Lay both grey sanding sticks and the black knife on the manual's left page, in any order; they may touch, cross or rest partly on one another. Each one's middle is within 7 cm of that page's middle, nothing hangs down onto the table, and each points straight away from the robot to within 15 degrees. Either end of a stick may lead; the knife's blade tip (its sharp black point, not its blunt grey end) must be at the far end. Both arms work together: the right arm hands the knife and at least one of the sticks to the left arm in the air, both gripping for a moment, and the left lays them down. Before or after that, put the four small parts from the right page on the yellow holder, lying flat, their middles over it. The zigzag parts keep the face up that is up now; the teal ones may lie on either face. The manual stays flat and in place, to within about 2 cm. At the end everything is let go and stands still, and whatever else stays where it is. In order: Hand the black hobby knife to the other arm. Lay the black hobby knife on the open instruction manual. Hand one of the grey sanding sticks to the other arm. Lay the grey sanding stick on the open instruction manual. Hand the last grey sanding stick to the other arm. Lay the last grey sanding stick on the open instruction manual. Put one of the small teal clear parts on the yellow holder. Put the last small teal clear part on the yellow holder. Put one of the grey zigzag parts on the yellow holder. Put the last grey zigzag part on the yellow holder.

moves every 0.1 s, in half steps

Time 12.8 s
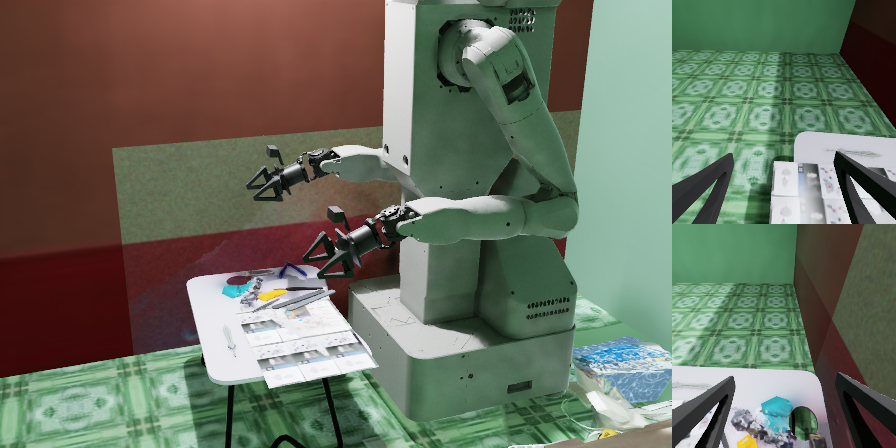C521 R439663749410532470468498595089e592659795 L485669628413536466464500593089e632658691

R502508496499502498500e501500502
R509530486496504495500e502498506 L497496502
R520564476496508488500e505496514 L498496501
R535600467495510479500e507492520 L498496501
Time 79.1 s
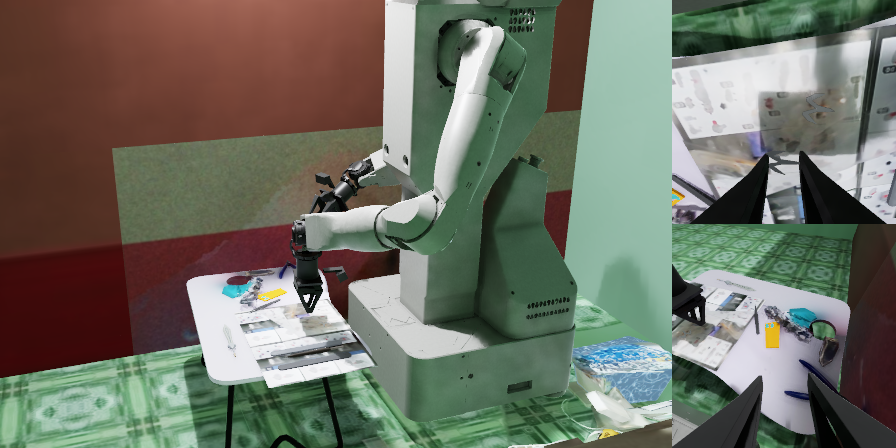C521 R482692768434550445436500577040e623637801 L480727697500600500519500402027e551642619

L454486580503480500500
L474494549500482500500
L457496556497476500500
L464492556500482500500
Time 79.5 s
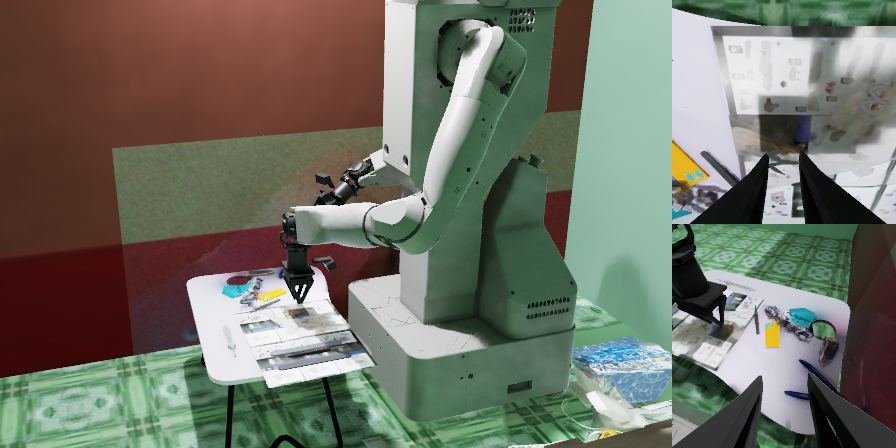C521 R482692768434550445436500577040e623637801 L473726707500600499533499406027e545646630

L454492576503476500500
L467490563503482500500
L454496576500474500500
L437494600500464500500
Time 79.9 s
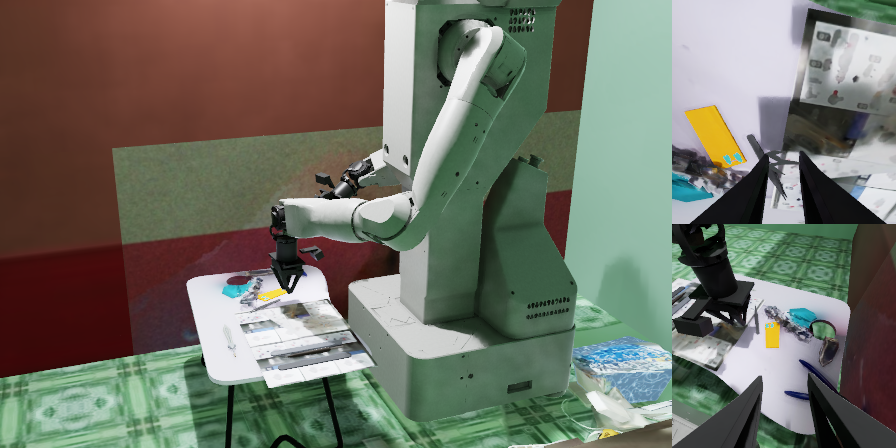C521 R482692768434550445436500577040e623637801 L465726719500600500549500413027e539649643

L432506601499460498500e457514628
L437508607502466499500e458508629
L462512577502480499500e474504590
L485518541500492500500e488502548
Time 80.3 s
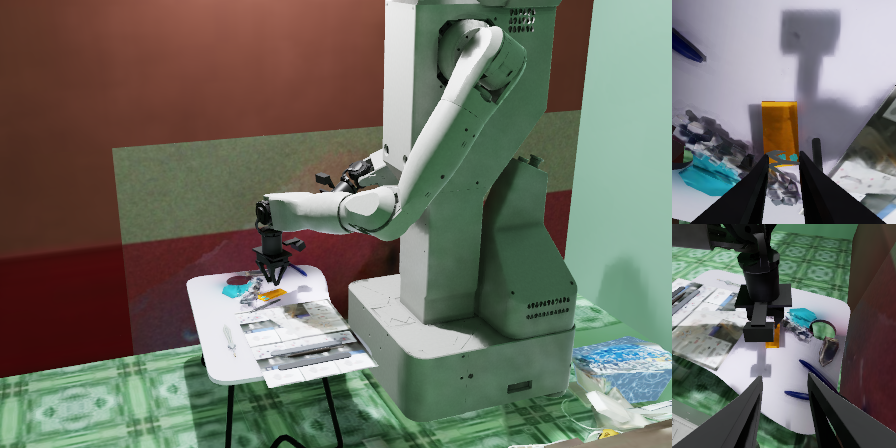C521 R482692768434550445436500577040e623637801 L455727736500600501564501423027e533650662

L499520508
L499522488
L499516491
L498508497
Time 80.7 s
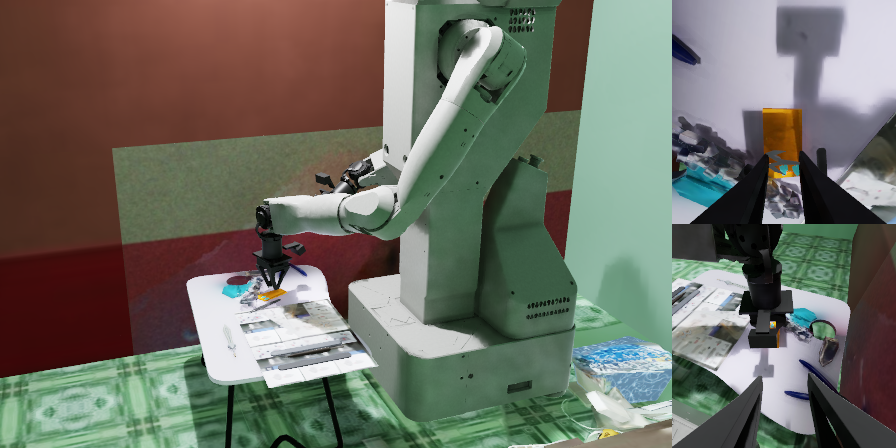C521 R482692768434550445436500577040e623637801 L455731735500600500565500424027e533651664

hold
hold
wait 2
L499508498
L498516497
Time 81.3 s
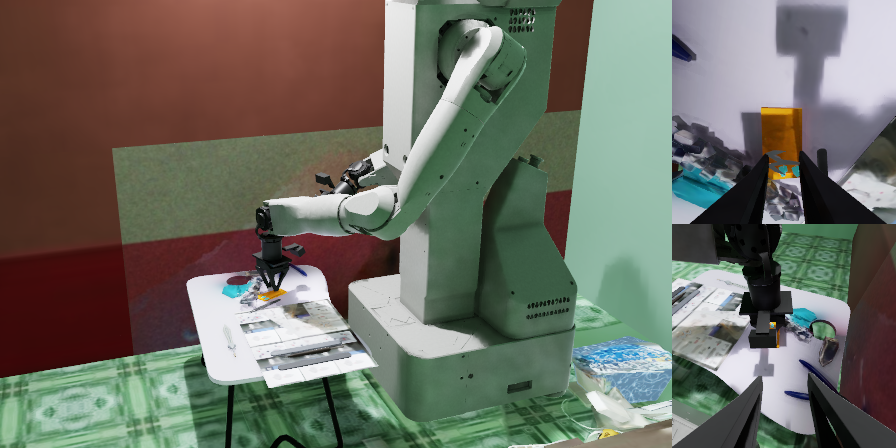C521 R482692768434550445436500577040e623637801 L455732734500600500565500424027e533651664

L499518496
L500514500
L501508504502500499514
L501502504502500499511
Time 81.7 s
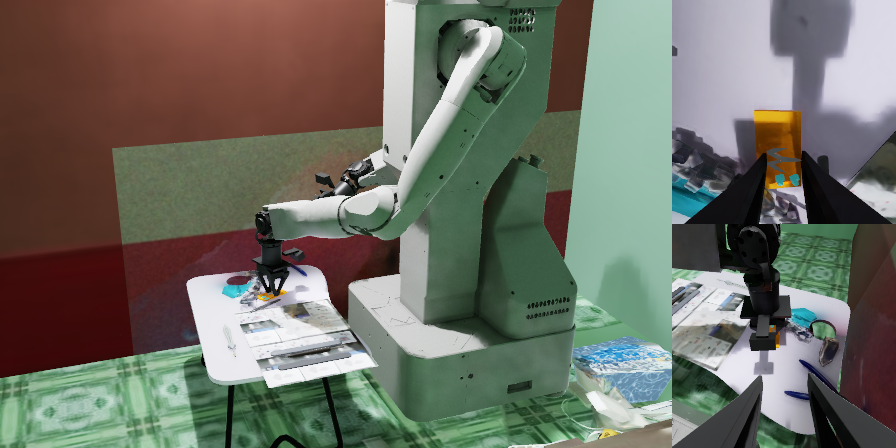C521 R482692768434550445436500577040e623637801 L455735734500600500565500424034e533651664

L502500503500502500506
hold
L498486501
L498476501
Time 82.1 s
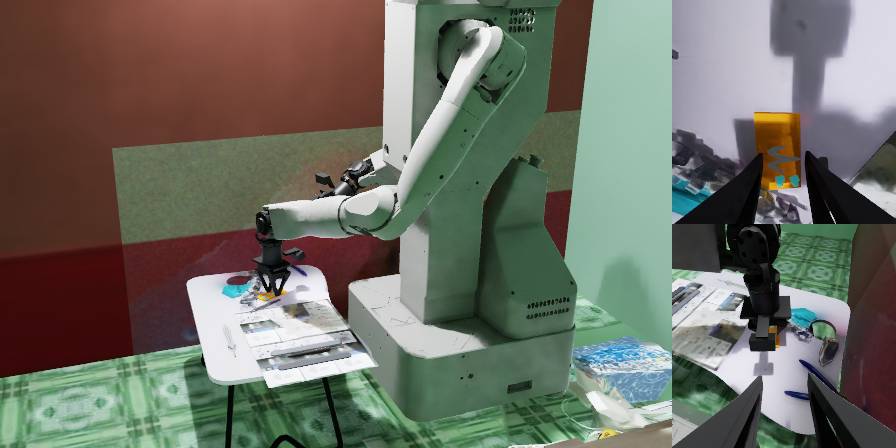C521 R482692768434550445436500577040e623637801 L455734735500600500565500424037e533651663

L511464485500506500500
L523458466501514502500
L543468427500524500500
L558480399497532500500
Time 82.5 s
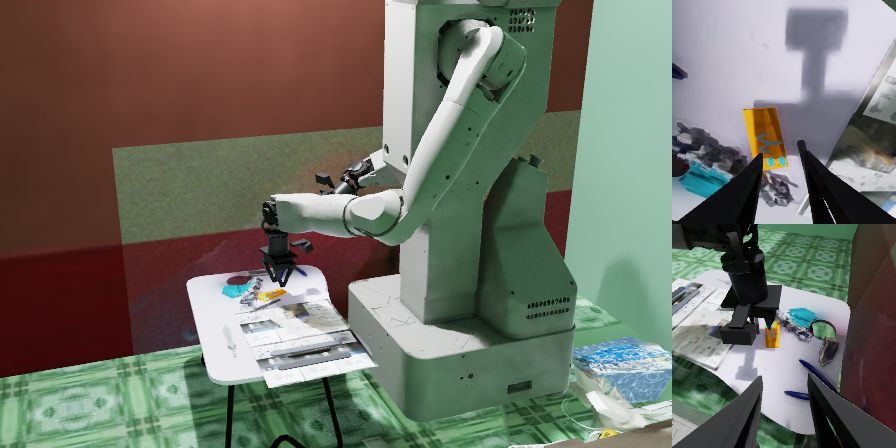C521 R482692768434550445436500577040e623637801 L461726730499600502554502416037e536651653

L568490389496536498505
L547494419497524500505
L544490424498524501500
L528490450498518501500
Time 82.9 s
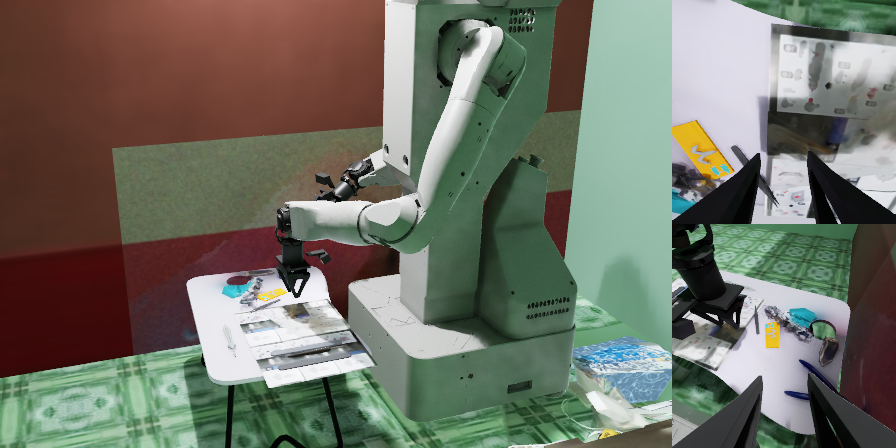C521 R482692768434550445436500577040e623637801 L472725714501600501537500407042e544648636

L538488443500522500500
L528496450498516501500
L542492435498524501500
L528496443498516501500
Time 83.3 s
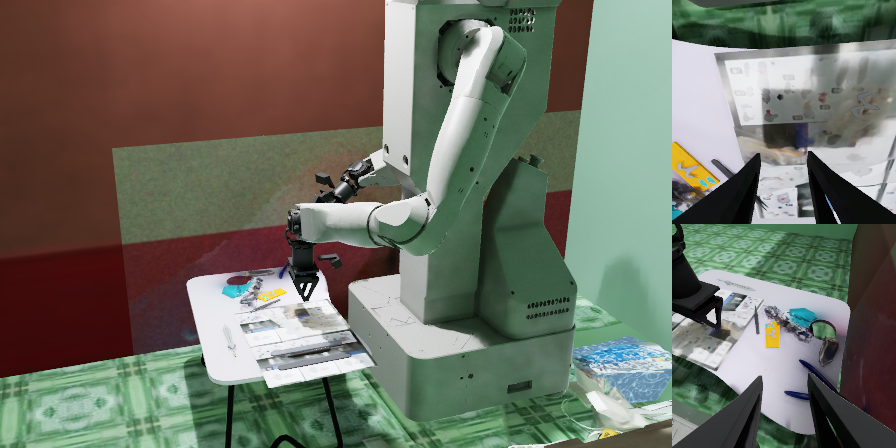C521 R482692768434550445436500577040e623637801 L479724705501600501523501403042e549645625

L541492431500522500500
L554494411498532501500
L556498417498532501500
L548512416496524501500
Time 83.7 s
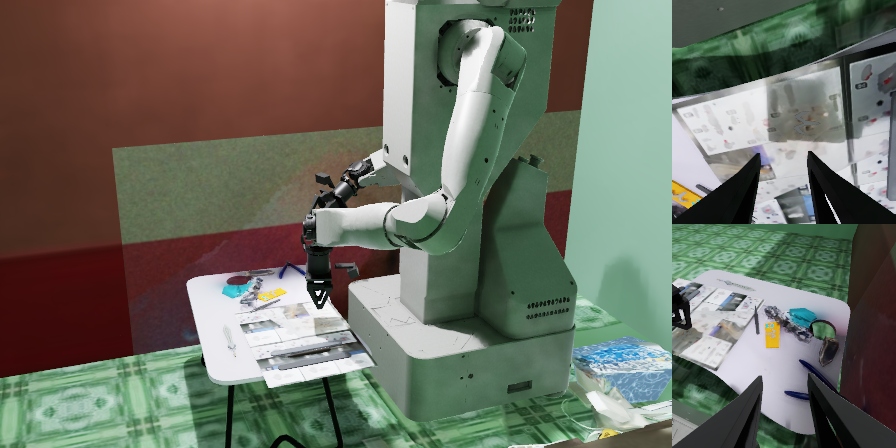C521 R482692768434550445436500577040e623637801 L490725691500600501503501400042e556640612

L521516450497512500500
L504512482
L495510506
L496512505
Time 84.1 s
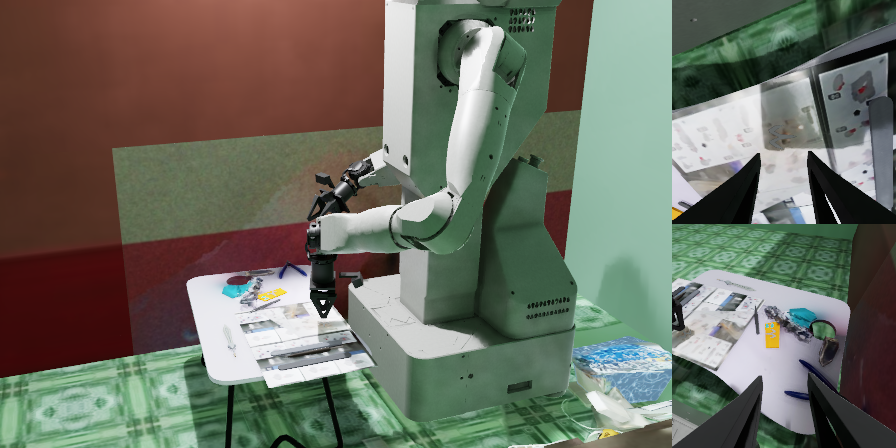C521 R482692768434550445436500577040e623637801 L491727687501600501500501400042e558638609

L497512500
L499510498e492494499
L502506499e492494496
hold
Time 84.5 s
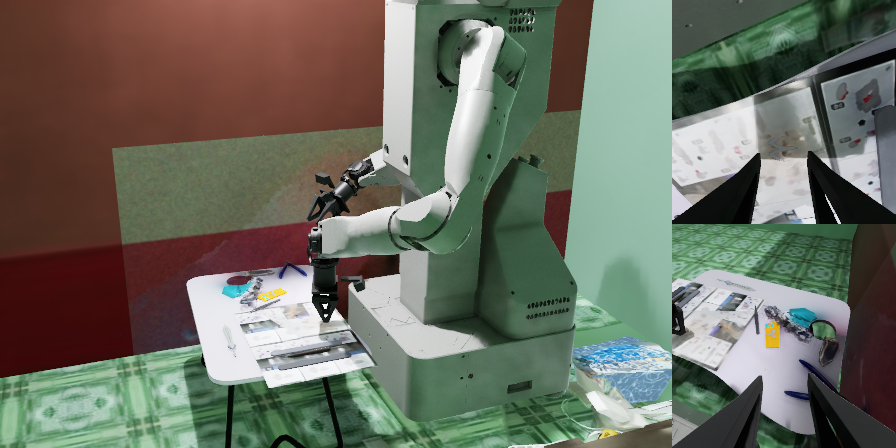C521 R482692768434550445436500577040e623637801 L493730687502600500498500400042e558638609

L489494498
L492494499
L494496499
hold
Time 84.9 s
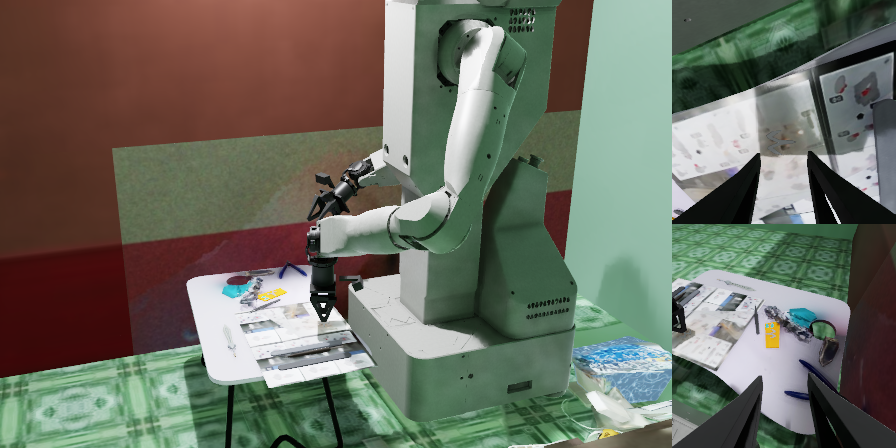C521 R482692768434550445436500577040e623637801 L492729687501600500499500400042e557638609

hold
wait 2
L502508503500502500500
L505518504500504500500
L505528504
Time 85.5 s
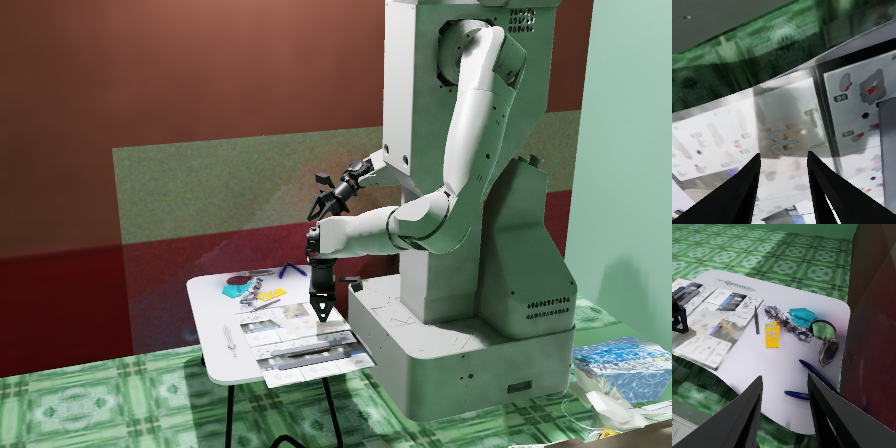C521 R482692768434550445436500577040e623637801 L491731687500600501498501400042e557638610

L507534503498504501500
L506526501
L508518504
L507510503502500499495
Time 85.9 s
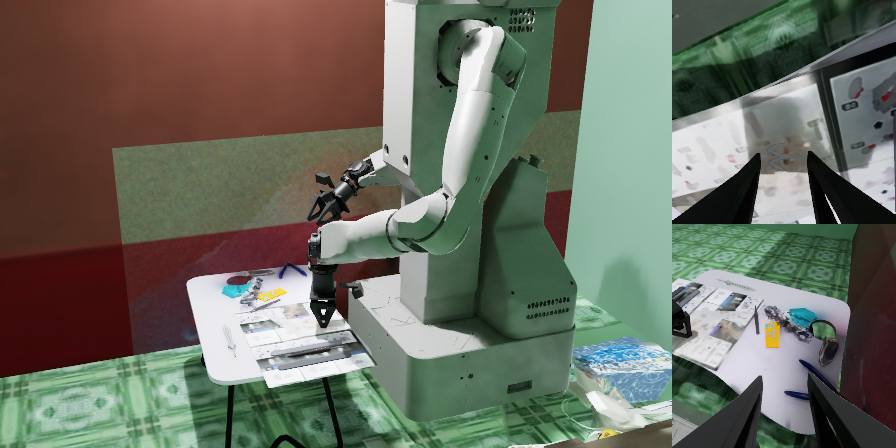C521 R482692768434550445436500577040e623637801 L492734688500600500497500400041e557639611

L503508500502500499495
L504506499499500498490
L505504496499500498490
L506504501500500500490
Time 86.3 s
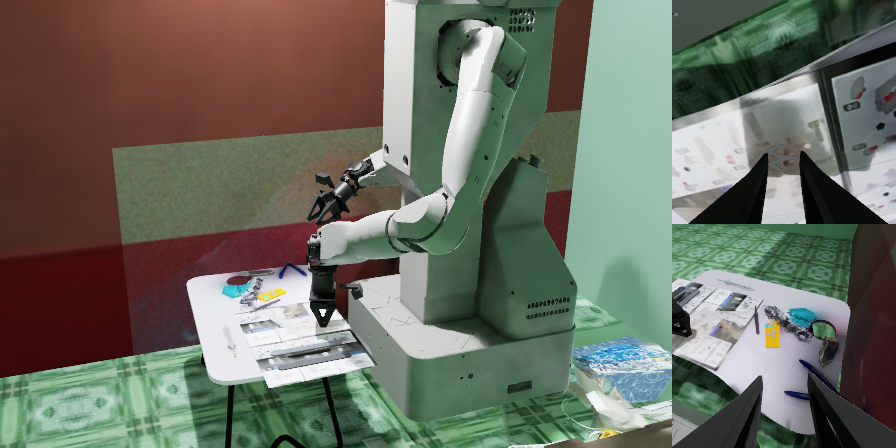C521 R482692768434550445436500577040e623637801 L491735688500600500497500400028e557639611

L504504499500500500490
L506504501500500500490
L503502500500500500495
L503502500500500500495
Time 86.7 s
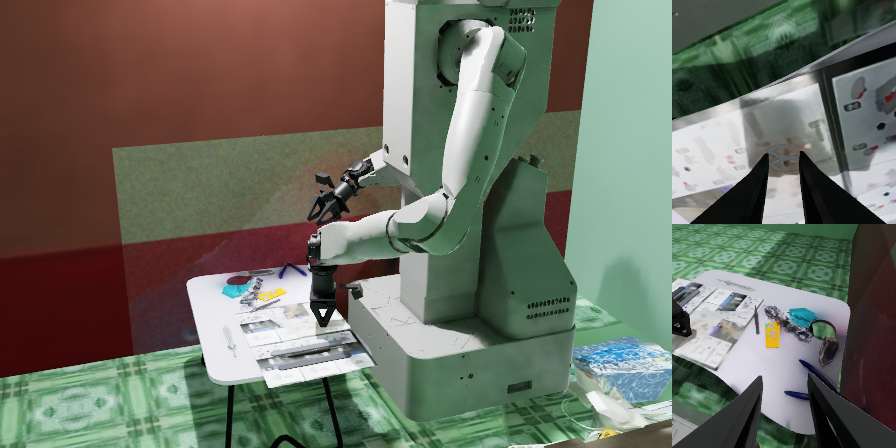C521 R482692768434550445436500577040e623637801 L491735688500600500497500400027e557639611

L503502500500500500495
L503502500500500500505
hold
L503488500
L503476500
L489464518500494500500
L474456532500486500500
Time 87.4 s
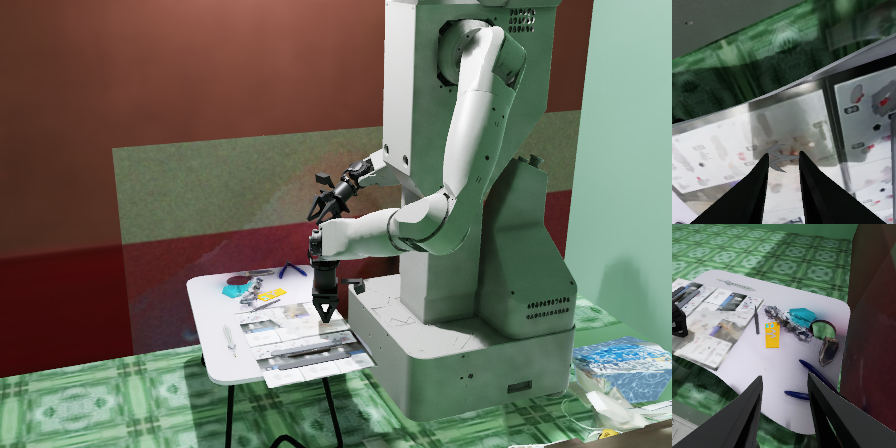C521 R482692768434550445436500577040e623637801 L492731689501600500500500400027e556640612

L451462562498474501500
L438470599501466502500
L436480623504462502500
L441486617503464500500
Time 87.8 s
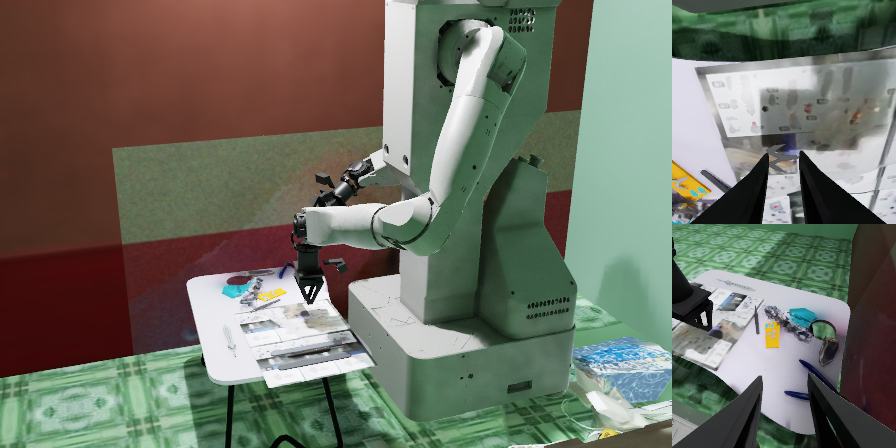C521 R482692768434550445436500577040e623637801 L480726706500600500525500403027e549645625

L464492573500478500500
L461494575500476500500
L445494584500464500500
L432498601499458498500e460526623
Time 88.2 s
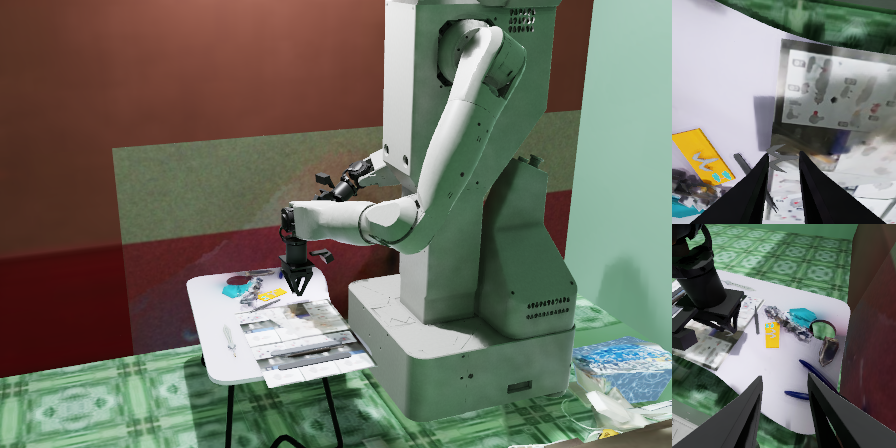C521 R482692768434550445436500577040e623637801 L471726719500600499546499411027e542650641

L432490628503460500500e455520636
L446500616503466500500e462512624
L452512594500470500500e465504609
L474516553499484498500
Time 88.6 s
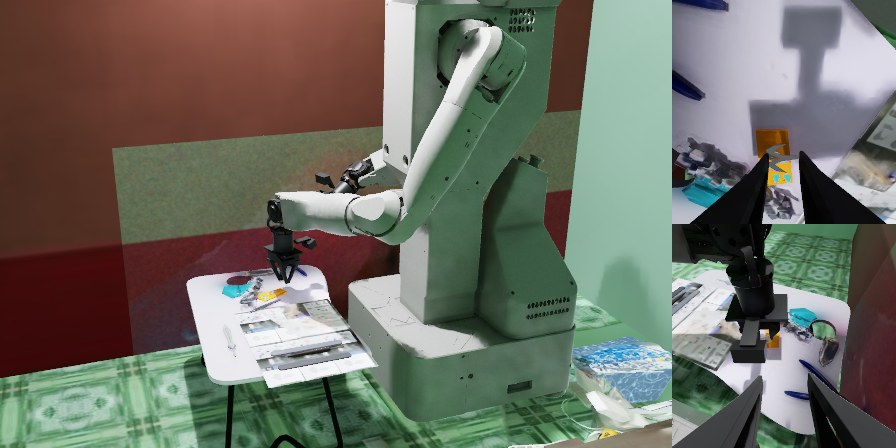C521 R482692768434550445436500577040e623637801 L462727740500600501563501423027e536652661

L490512520
L495514494
L495518486
L495512494
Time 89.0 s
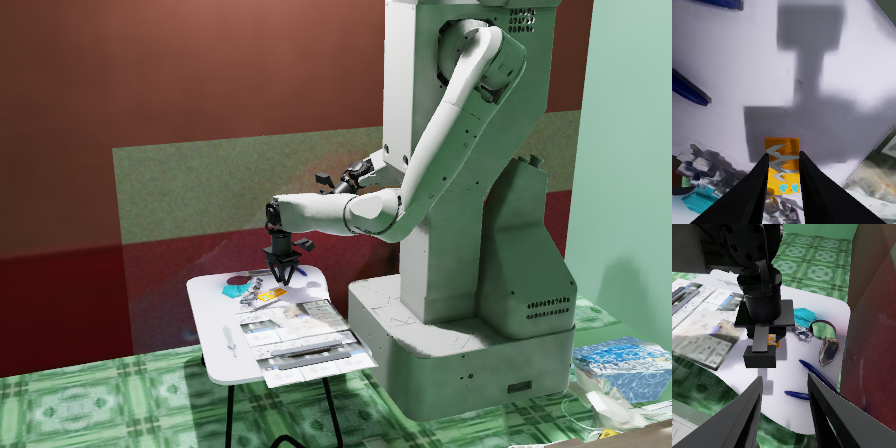C521 R482692768434550445436500577040e623637801 L462730741500600501565500424027e536653665

L496508498
L498504497
L496500495
L496498498
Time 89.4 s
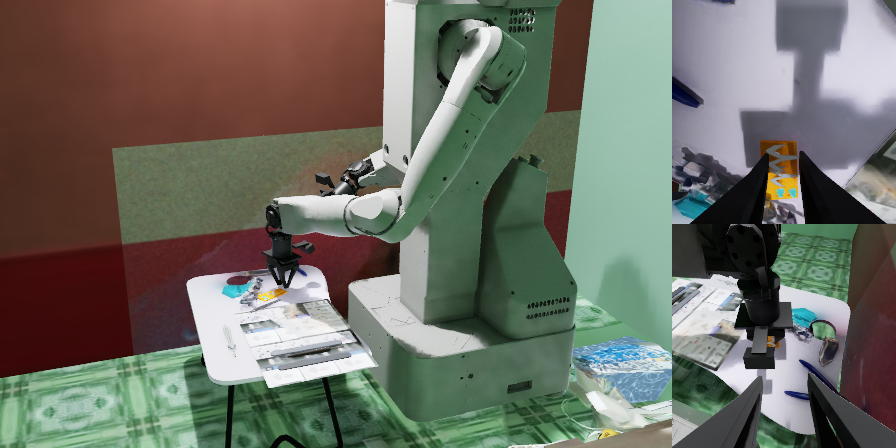C521 R482692768434550445436500577040e623637801 L462731740501600500565500424027e536653665

L496496498
L495496496
L495498496
L496498498
hold
L495506504
L492512506
L492512506
L495510506
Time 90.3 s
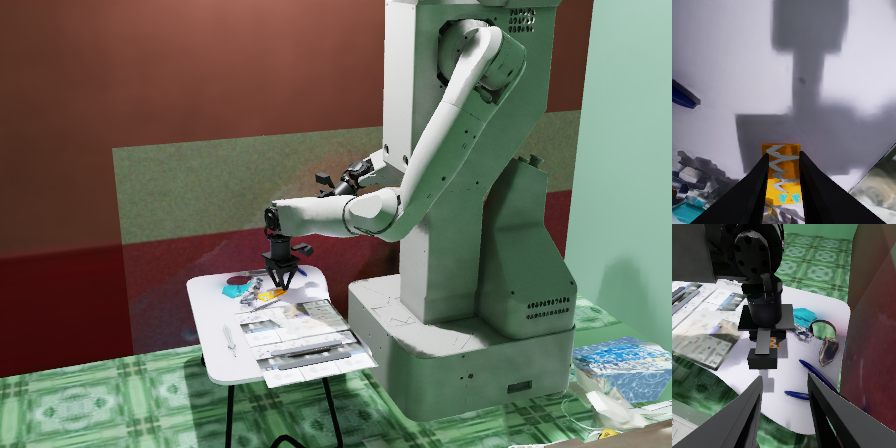C521 R482692768434550445436500577040e623637801 L461734740501600500565500424027e535653666

L496506505501500502514
L498502504501500502511
L500500503500500500506
hold
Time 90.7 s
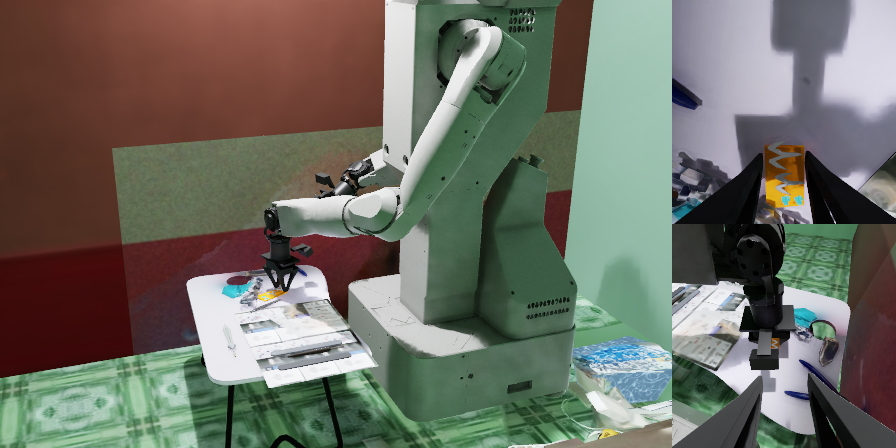C521 R482692768434550445436500577040e623637801 L460734741500600501565500424037e535653667

L500488500
L500476500
L502452496500500500506
L503432493501500502506
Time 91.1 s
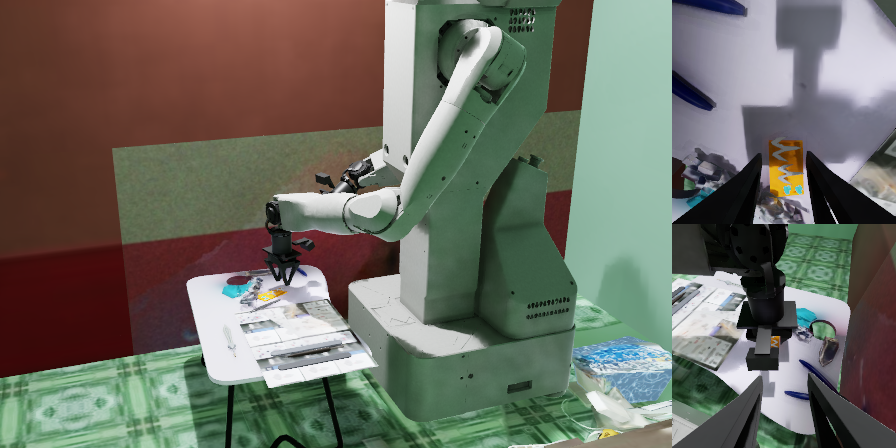C521 R482692768434550445436500577040e623637801 L462728742500600501564500423041e535652665

L504426482501498502516
L506430478500498500513
L506452481500500500512
L503470488500500500506e486486471
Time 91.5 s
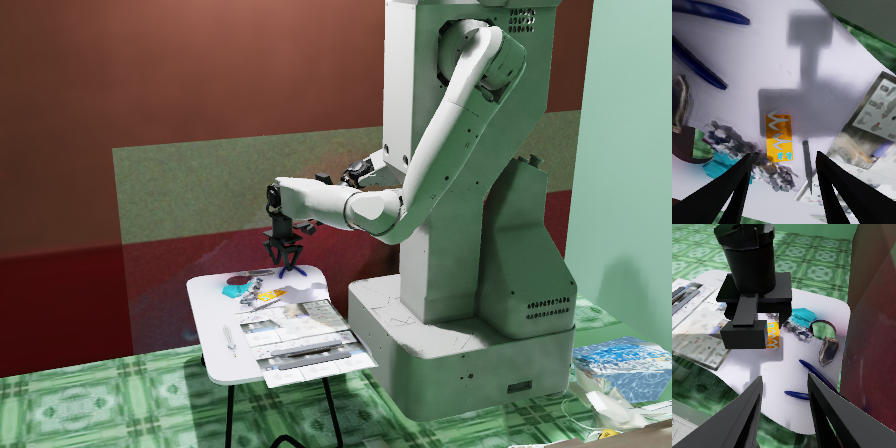C521 R482692768434550445436500577040e623637801 L463716739500600501564501423058e535651659

L503486493e486488481
L497492492
L494494495
L498498497
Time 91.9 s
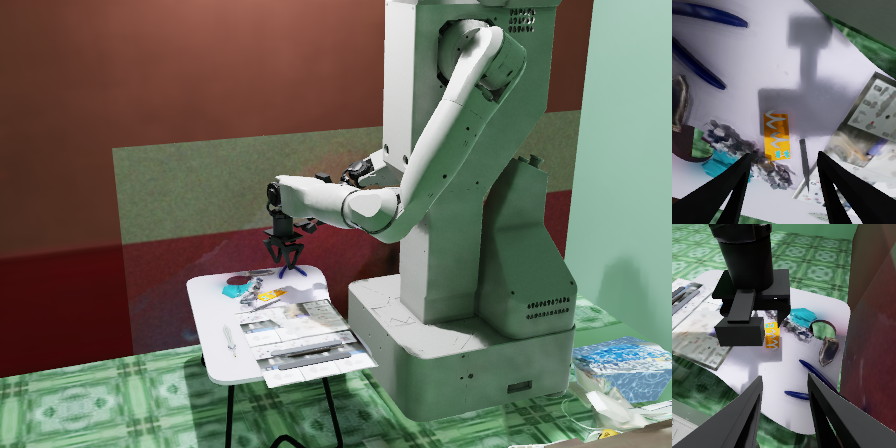C521 R482692768434550445436500577040e623637801 L463715739500600501564500423059e534650657

hold
hold
hold
hold
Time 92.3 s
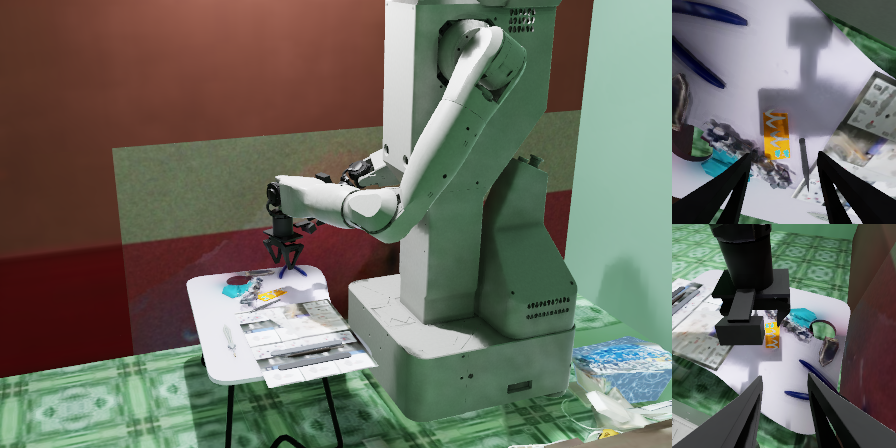C521 R482692768434550445436500577040e623637801 L463715739500600501564500423059e534650657

hold
hold
hold
hold
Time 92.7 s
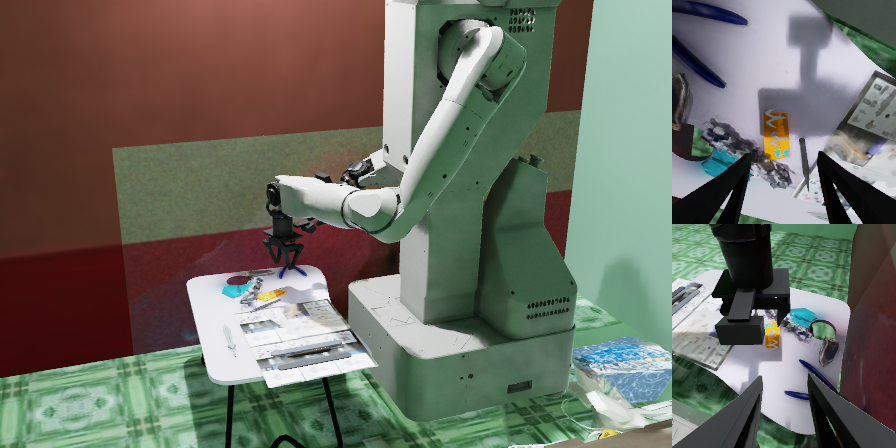C521 R482692768434550445436500577040e623637801 L463715738500600501564500423059e534650657

hold
hold
hold
hold
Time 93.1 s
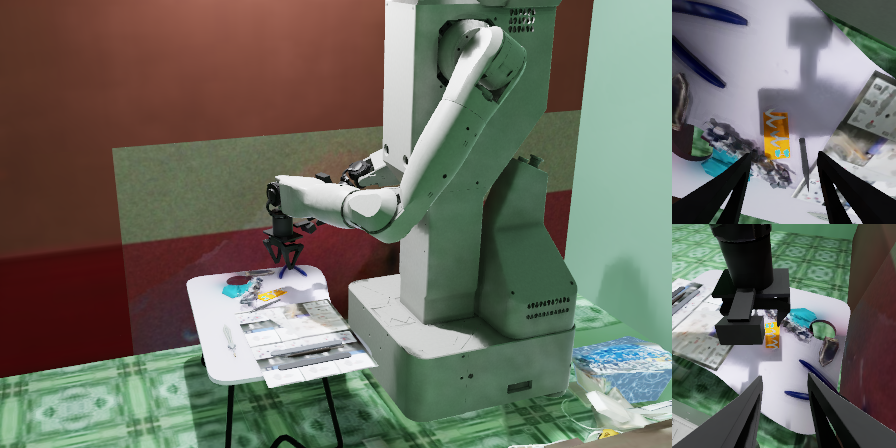C521 R482692768434550445436500577040e623637801 L463715738500600501564500423059e534650657

done
